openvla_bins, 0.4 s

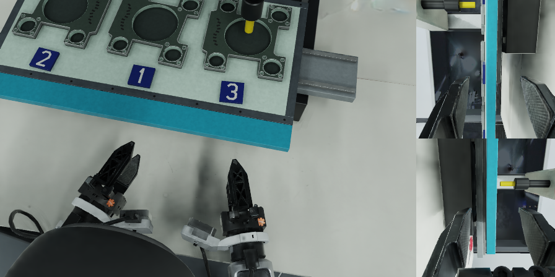R 40 51 596, -12 -91 40, -1 -40 -91, 45. L -118 25 609, 49 -79 36, 0 41 91, 46. Camera 682, 0 -40 -92

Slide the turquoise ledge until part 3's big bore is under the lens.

128 128 128 128 128 128 137 128 128 128 128 128 128 137
